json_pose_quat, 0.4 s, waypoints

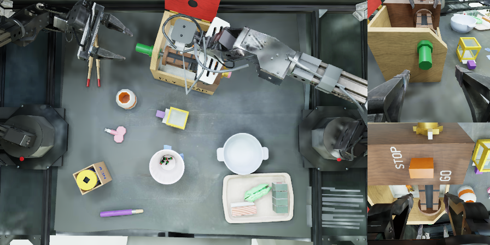R 208 -31 180, 13 41 -90, -96 29 0, 46. L 252 163 146, -26 -93 -27, -96 26 6, 63. Camera -8 -1 910, 6 0 -100, 1 -100 0
{"right": {"position": [0.208, -0.031, 0.180], "rotation": [0.177, -0.580, 0.784, 0.129], "gripper": 0.046}, "left": {"position": [0.252, 0.163, 0.146], "rotation": [0.493, 0.500, -0.621, 0.348], "gripper": 0.063}}

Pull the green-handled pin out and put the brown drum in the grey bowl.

{"right": {"position": [0.208, -0.030, 0.180], "rotation": [0.177, -0.581, 0.784, 0.129], "gripper": 0.047}, "left": {"position": [0.262, 0.163, 0.138], "rotation": [0.492, 0.480, -0.633, 0.358], "gripper": 0.064}}
